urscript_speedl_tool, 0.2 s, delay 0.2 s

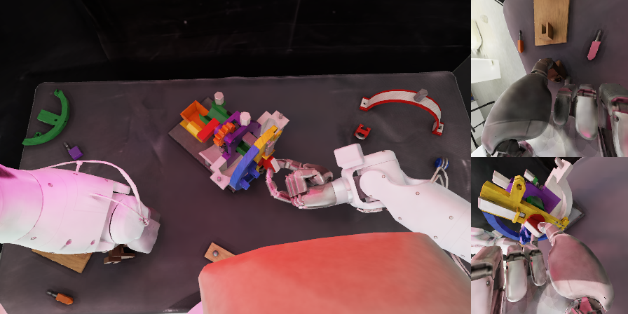R 82 677 243, -76 7 65, 65 12 75, 10, tips -42 -85 195, -41 -102 194, -25 -78 96, -5 -81 91, 14 -87 81. L -258 761 94, -65 76 3, 75 63 22, 48, tips -51 67 198, -51 126 199, -27 76 99, -5 79 94, 13 84 84. Camera 803, 0 93 37, 100 0 0

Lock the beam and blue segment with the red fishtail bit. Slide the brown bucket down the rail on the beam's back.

speedl(in_tool([0.009, 0.003, -0.014, 0.00, 0.00, 0.00]), a=5) # right
rq_move(191) # right
set_thumb([-0.003, 0.006, 0.003]) # right
set_index([-0.002, -0.006, 0.003]) # right
set_middle([0.000, 0.000, 0.000]) # right
set_ring([0.000, 0.000, 0.000]) # right
set_little([0.000, 0.000, 0.000]) # right
speedl(in_tool([0.087, 0.009, -0.198, -0.21, -0.16, -0.35]), a=5) # left
rq_move(163) # left
set_thumb([0.000, 0.000, 0.000]) # left
set_index([0.000, 0.000, 0.000]) # left
set_middle([0.000, 0.000, 0.000]) # left
set_ring([0.000, 0.000, 0.000]) # left
set_little([0.000, 0.000, 0.000]) # left
